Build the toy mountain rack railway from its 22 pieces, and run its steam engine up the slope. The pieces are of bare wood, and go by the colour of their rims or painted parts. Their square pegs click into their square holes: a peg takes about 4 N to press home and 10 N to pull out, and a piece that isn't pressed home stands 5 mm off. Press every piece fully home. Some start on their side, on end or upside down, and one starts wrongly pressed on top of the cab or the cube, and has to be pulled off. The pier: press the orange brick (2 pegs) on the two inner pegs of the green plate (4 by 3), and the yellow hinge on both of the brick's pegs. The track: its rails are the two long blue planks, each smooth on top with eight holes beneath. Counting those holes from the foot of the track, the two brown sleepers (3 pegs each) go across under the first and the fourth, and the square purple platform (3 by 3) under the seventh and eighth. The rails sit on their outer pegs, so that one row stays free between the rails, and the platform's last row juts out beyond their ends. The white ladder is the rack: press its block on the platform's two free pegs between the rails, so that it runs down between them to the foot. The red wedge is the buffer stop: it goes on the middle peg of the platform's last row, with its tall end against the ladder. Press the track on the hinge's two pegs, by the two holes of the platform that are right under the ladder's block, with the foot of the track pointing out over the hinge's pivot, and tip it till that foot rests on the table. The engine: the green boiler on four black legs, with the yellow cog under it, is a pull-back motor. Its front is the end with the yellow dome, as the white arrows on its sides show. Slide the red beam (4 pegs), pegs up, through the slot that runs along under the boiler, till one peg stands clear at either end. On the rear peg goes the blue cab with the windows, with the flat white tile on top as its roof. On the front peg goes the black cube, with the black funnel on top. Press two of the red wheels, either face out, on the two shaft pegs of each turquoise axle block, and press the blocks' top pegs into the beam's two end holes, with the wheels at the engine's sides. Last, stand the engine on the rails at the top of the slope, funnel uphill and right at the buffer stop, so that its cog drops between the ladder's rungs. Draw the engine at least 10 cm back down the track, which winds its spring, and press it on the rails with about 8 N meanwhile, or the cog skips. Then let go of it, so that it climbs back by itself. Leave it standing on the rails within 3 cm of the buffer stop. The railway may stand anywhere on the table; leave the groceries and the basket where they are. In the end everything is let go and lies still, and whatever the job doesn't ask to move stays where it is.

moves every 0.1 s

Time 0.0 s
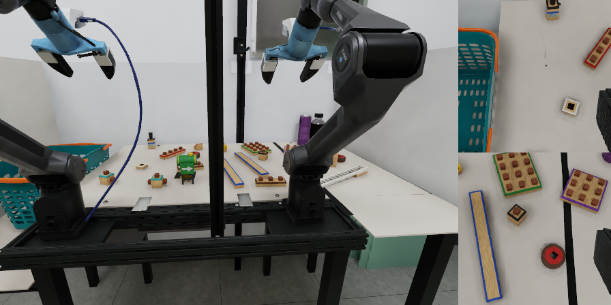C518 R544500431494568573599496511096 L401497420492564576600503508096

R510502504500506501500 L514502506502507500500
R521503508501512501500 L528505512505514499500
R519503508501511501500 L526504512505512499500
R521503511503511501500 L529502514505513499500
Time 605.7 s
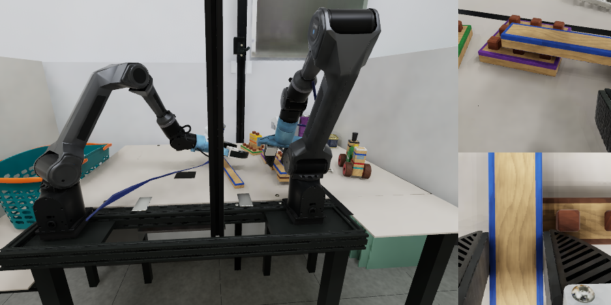C518 R543570435494591540600503508031 L514566459589528536538499407095

R501503500
R501504500
R501504501
R501505500
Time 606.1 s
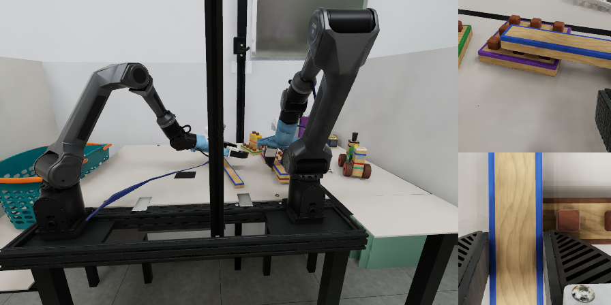C518 R543571436494591541600503508031 L514566459589528536538499407095

R501504500
hold
hold
hold
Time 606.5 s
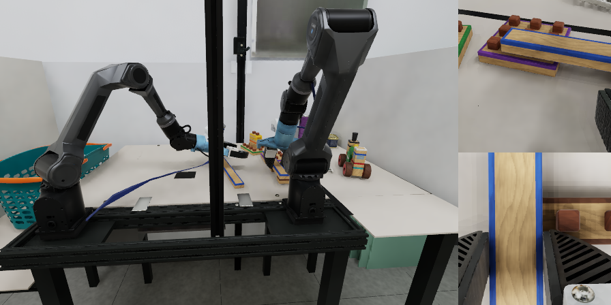C518 R543572436494591541600503508031 L514566459589528536538499407095

hold
hold
hold
hold
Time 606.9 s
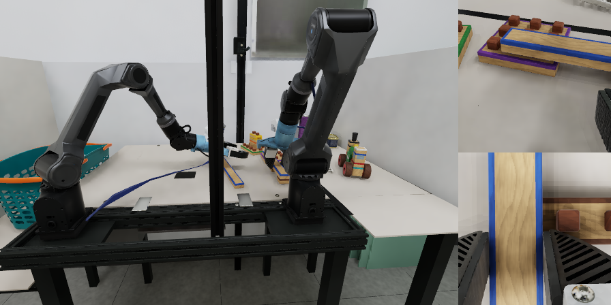C518 R543572436494591541600503508031 L514566459589528536538499407095

R499501500
R499502500
R499503500
R499505500
R499504499
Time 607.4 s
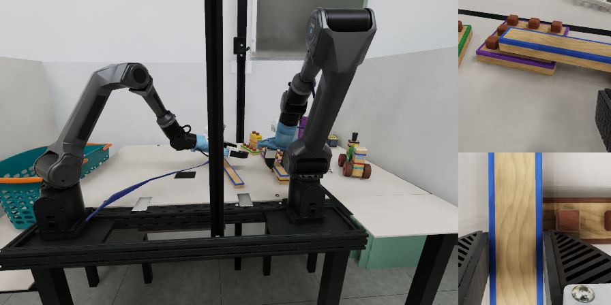C518 R543573437494591541600502508031 L514566459589528536538499407095

R498503498
R498502497
R499503497
R499503497
R499502497
R499502498
R499502498
R499502498
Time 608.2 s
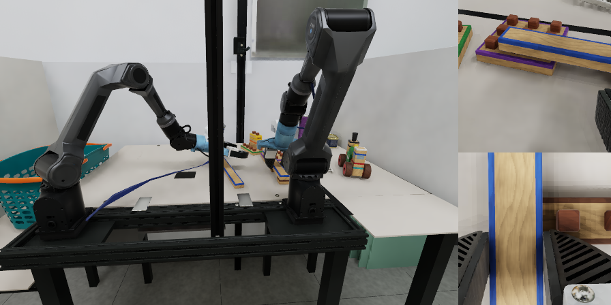C518 R543573437494591542600502508031 L514566459589528536538499407095

R499502498
R500502498
R500502498
R500501498
R500501498
R500501498
R500501498
R500501498
R500501498
R500501498
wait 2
R500501499499500499514
